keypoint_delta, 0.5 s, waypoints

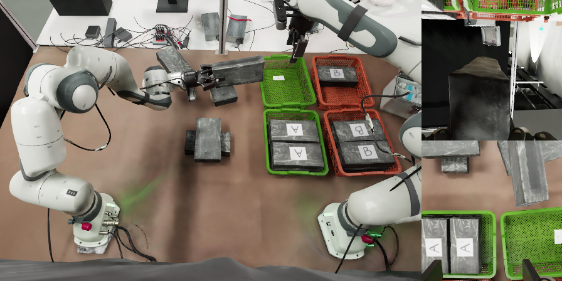R 280 632 658, -1 100 -4, 3 4 100, 88. L 41 825 735, 99 -11 10, -9 3 100, 49. Camera 1095, -1 90 44, 100 1 0

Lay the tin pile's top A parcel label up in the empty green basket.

R487470506504505509505496509 L560482479507503441496523521
